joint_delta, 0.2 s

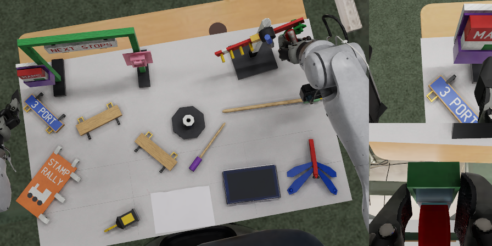R joints -55 -61 68 -77 123 -8 -63, 557 -297 101, 50 5 -86, -10 100 0, 35. L joints 69 -25 -48 -94 19 16 0, 526 397 183, 89 -6 -45, -5 -100 2, 74. Camera 225 27 1186, 17 -3 -99, -17 -98 0

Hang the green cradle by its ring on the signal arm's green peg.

R500498497505497500504478 L500500500500500500500501
